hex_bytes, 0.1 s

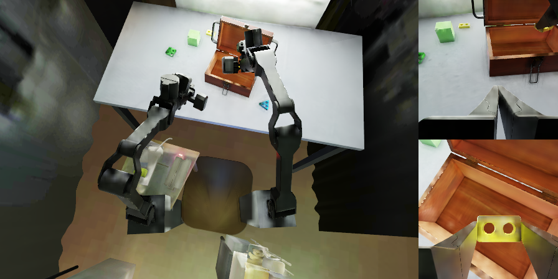R 130 795 575, -18 84 51, 98 14 12, 40. L -67 772 468, 40 52 76, 88 0 -47, 0. Camera 902, 0 95 31, 100 0 0

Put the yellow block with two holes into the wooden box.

7D77A98E87D582C882A64800800800800800800FFF
